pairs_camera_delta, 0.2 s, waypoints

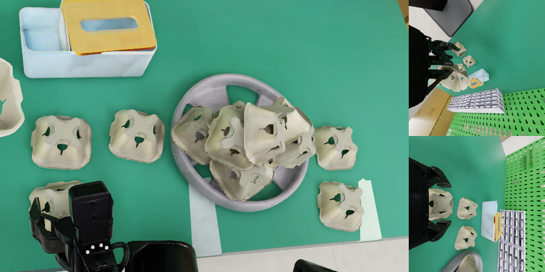R -221 98 819, -41 -52 75, 91 -13 40, 84. L -282 -1 551, 6 -14 99, 49 -86 -15, 12. Camera 887, 33 -41 -85

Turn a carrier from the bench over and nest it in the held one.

R: position x=-9 y=+12 z=+23 rotation rx=-0.4 ry=+0.1 rz=+0.0 grip=+1 | L: position x=+0 y=+0 z=+0 grip=-12
